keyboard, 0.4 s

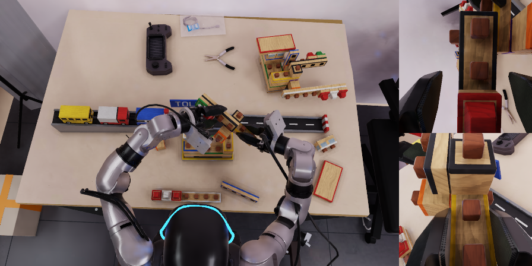R 122 773 289, -83 32 47, 56 35 75, 31. L 51 730 317, 84 40 36, -36 91 -19, 60. Camera 985, 0 94 34, 100 0 0

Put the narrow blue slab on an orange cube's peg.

R> x31 L> a20 r14 s37 k4 q1 j2
